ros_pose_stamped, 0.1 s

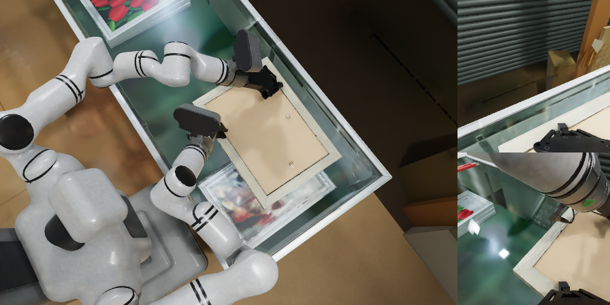R 386 97 33, 51 43 -74, 63 -78 -1, 0. L 591 85 32, 70 -32 -64, -42 -91 -1, 0. Camera 254 -167 919, 12 19 -97, 83 -55 0
right_pose: {position: {x: 0.3859, y: 0.0970, z: 0.0330}, orientation: {x: -0.881, y: -0.311, z: -0.335, w: 0.124}}
right_gripper: {position: 0.0000}
left_pose: {position: {x: 0.5905, y: 0.0851, z: 0.0324}, orientation: {x: 0.884, y: -0.199, z: 0.415, w: 0.087}}
left_gripper: {position: 0.0000}

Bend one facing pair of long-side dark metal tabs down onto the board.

right_pose: {position: {x: 0.3936, y: 0.0887, z: 0.0261}, orientation: {x: -0.886, y: -0.305, z: -0.331, w: 0.113}}
left_pose: {position: {x: 0.5811, y: 0.0851, z: 0.0218}, orientation: {x: 0.890, y: -0.198, z: 0.401, w: 0.088}}
